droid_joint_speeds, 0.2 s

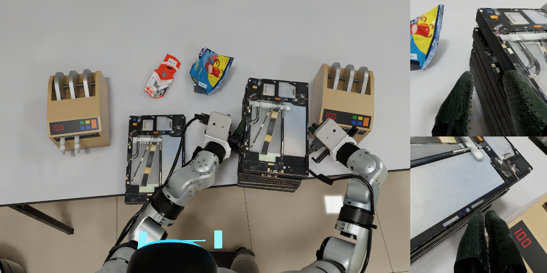R joints -21 -41 -20 21 -6 9 64, 378 -283 143, 77 42 -48, 62 -69 38, 0. L joints -45 -1 -28 10 -35 44 27, 401 -93 140, 83 -44 -35, -42 -90 13, 27. Camera 13 -7 944, 40 -2 -92, -2 -100 1

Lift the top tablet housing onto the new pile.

[0.00, 0.01, 0.04, 0.07, -0.02, 0.00, -0.03, 1.00, 0.02, 0.03, -0.02, 0.08, 0.02, -0.01, -0.03, 0.61]
